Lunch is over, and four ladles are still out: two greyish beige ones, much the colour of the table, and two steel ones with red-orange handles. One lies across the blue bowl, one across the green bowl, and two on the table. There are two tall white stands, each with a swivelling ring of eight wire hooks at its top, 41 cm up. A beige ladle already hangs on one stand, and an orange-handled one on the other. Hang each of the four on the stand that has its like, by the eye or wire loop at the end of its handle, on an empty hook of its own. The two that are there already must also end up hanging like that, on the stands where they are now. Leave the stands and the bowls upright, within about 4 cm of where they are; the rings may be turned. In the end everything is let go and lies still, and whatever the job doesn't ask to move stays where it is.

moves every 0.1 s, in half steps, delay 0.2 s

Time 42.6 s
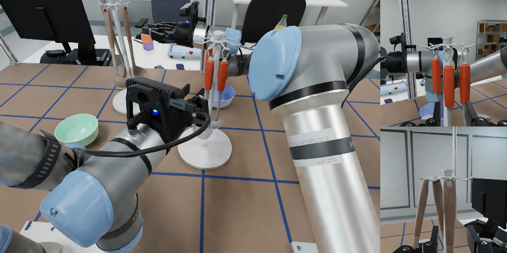C545 R461562434405498530530500595036 L505562341544509590590501456031

hold
hold
hold
hold
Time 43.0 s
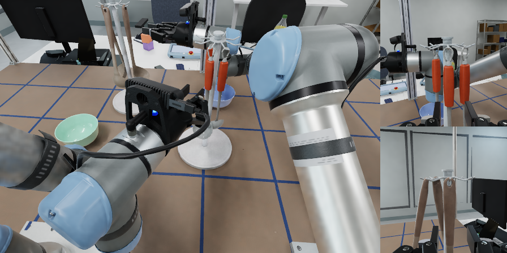C545 R461562434405498530530500595036 L505562341544509590590500456031

hold
hold
hold
hold
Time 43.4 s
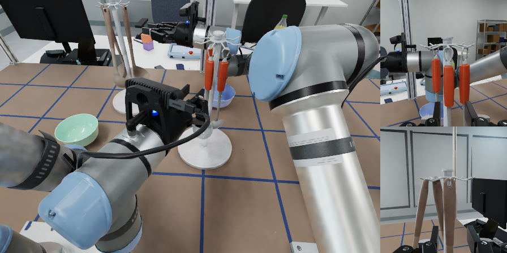C545 R461562434405498530530500595036 L505562341544509590590500456031

hold
hold
hold
hold
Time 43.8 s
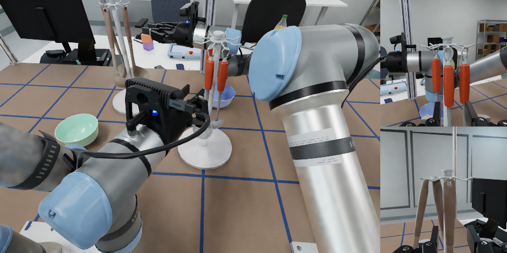C545 R461562434405498530530500595036 L505562341544509590590500456031

done
